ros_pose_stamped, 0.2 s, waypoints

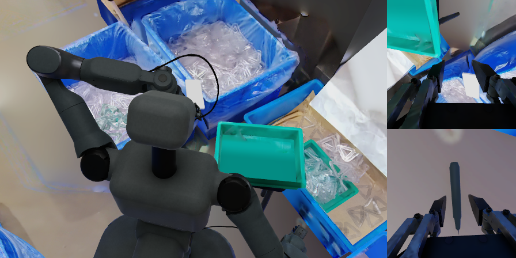R 100 -526 29, 30 -16 -94, -42 -91 2, 39. L 316 -16 588, 26 -30 -92, -13 93 -34, 45. Camera -434 -190 1720, 53 13 -84, 23 -97 0
right_pose: {position: {x: 0.1004, y: -0.5263, z: 0.0294}, orientation: {x: 0.963, y: -0.208, z: 0.167, w: 0.046}}
right_gripper: {position: 0.0390}
left_pose: {position: {x: 0.3165, y: -0.0159, z: 0.5876}, orientation: {x: -0.086, y: 0.975, z: -0.164, w: 0.119}}
left_gripper: {position: 0.0447}

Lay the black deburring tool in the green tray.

right_pose: {position: {x: 0.1042, y: -0.5277, z: 0.0160}, orientation: {x: 0.963, y: -0.209, z: 0.166, w: 0.042}}
right_gripper: {position: 0.0284}
left_pose: {position: {x: 0.3162, y: -0.0165, z: 0.5876}, orientation: {x: -0.084, y: 0.975, z: -0.167, w: 0.119}}
left_gripper: {position: 0.0454}
